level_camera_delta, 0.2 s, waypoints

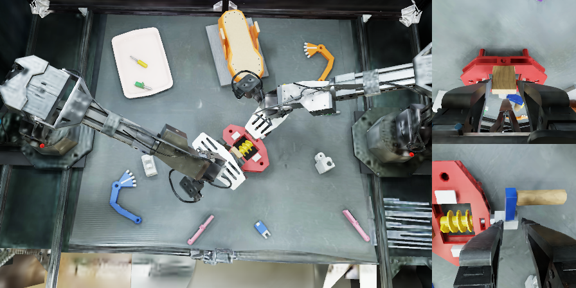R 141 876 306, -7 99 9, 73 -1 68, 20. L 55 858 220, 35 88 32, -67 0 74, 34. Camera 937, 1 96 28, 100 -1 0

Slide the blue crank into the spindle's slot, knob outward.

R495480502500500503499 L500500500500500500466
